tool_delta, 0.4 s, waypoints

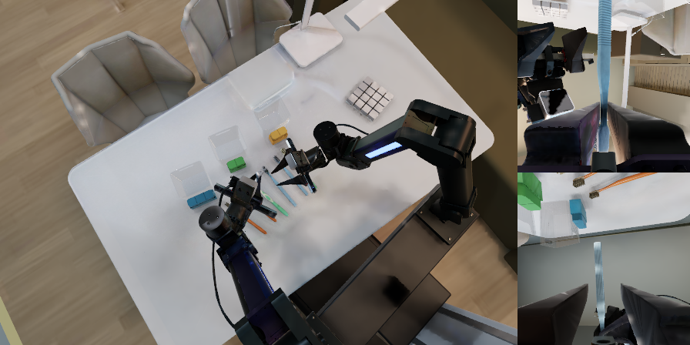R 56 829 163, -86 32 -40, 39 -9 -92, 35. L -1 749 150, 43 26 86, -90 4 44, 6. Camera 1032, 0 98 21, 100 0 0

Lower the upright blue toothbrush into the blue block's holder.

R551505502522536535501 L504580476473503489494
